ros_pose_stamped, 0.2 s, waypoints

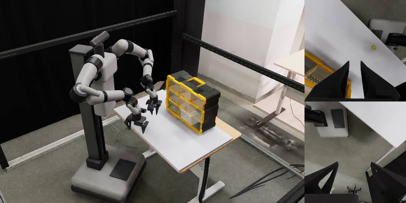R 303 -198 204, -1 -4 -100, 100 -4 -1, 89. L 323 74 143, 8 -13 -99, -99 -11 -7, 29. Camera 831 -1395 1307, -28 78 -56, 94 34 0
right_pose: {position: {x: 0.3027, y: -0.1984, z: 0.2042}, orientation: {x: 0.722, y: 0.691, z: -0.019, w: 0.010}}
right_gripper: {position: 0.0889}
left_pose: {position: {x: 0.3232, y: 0.0740, z: 0.1430}, orientation: {x: 0.741, y: -0.667, z: 0.074, w: 0.020}}
left_gripper: {position: 0.0292}

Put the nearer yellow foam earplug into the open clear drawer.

right_pose: {position: {x: 0.3029, y: -0.1985, z: 0.2042}, orientation: {x: 0.723, y: 0.691, z: -0.018, w: 0.011}}
left_pose: {position: {x: 0.3136, y: 0.0745, z: 0.1346}, orientation: {x: 0.752, y: -0.654, z: 0.078, w: 0.023}}
left_gripper: {position: 0.0303}
